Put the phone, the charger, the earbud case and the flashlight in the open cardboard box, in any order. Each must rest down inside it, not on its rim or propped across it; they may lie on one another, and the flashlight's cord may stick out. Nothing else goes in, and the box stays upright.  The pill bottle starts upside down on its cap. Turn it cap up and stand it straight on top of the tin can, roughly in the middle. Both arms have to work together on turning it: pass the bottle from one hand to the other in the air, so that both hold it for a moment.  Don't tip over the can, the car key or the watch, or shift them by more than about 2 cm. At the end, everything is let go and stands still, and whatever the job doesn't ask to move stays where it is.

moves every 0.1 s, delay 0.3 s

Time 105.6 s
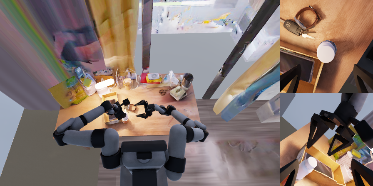C559 R485780377401506487486430571079e584751325 L462793380530594518552500414079e399712314

done
